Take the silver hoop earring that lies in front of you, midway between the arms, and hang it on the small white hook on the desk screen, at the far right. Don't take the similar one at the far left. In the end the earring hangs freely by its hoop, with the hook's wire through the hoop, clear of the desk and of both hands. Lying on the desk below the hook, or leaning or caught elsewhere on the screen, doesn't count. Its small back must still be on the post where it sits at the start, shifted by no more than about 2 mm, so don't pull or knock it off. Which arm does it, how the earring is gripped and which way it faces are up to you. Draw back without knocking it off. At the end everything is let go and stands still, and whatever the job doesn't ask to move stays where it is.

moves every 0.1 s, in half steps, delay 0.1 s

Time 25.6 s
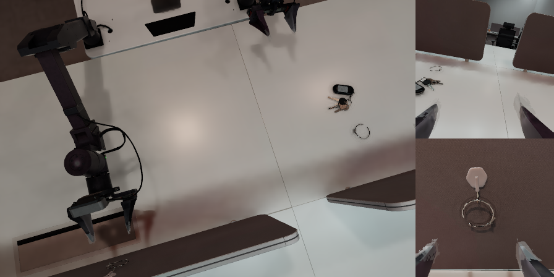C580 R440660216528504404404500472088 L557667360530500405406482471089

R500490500
R500490500
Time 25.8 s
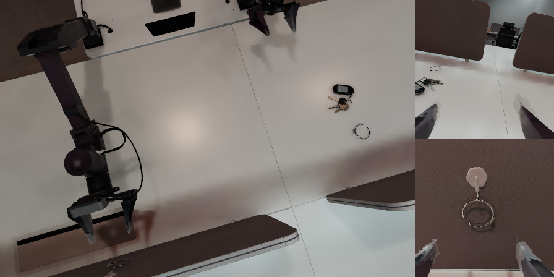C580 R440660216528504404404500472088 L557667360530500405406482471089

R500492500
R500492500
R500490500
R500490500
R500492500
R500490500
R500490500
done
